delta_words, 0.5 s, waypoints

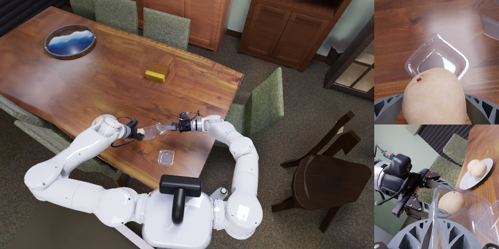R -119 1036 590, -100 7 -2, 4 74 67, 3. L -270 1092 581, 29 86 41, 82 0 -57, 53. Camera 1208, 1 86 51, 100 -1 0

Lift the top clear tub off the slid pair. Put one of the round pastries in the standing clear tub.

R right 36 up 20 near 1 tipnear 30 cw 8 tipleft 15 close 3 L right 5 down 2 near 2 cw 1 close 1
